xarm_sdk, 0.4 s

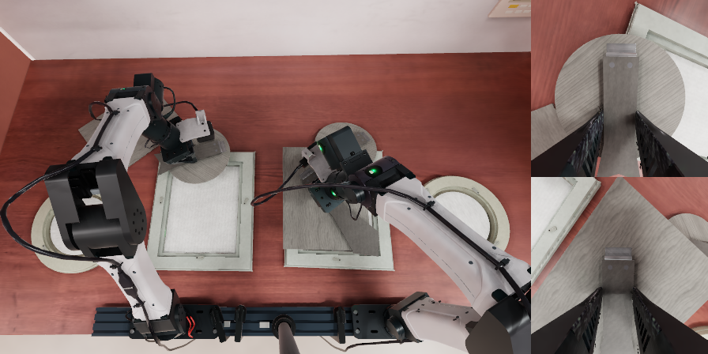R 286 -86 108, 25 20 -95, 61 -80 -1, 40. L 400 236 65, 3 -30 -95, -95 -30 6, 39. Camera 64 34 795, 34 1 -94, 0 -100 -2
right.set_servo_cartesian([285.6, -86.3, 107.9, -179.6, -18.5, 37.1])
right.set_gripper_position(364)
left.set_servo_cartesian([400.5, 235.6, 65.3, 176.1, -17.2, -71.3])
left.set_gripper_position(361)

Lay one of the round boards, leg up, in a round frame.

right.set_servo_cartesian([284.1, -61.3, 108.1, -179.4, -18.6, 37.2])
right.set_gripper_position(0)
left.set_servo_cartesian([364.3, 292.7, 84.6, 180.2, -17.9, -59.0])
left.set_gripper_position(0)
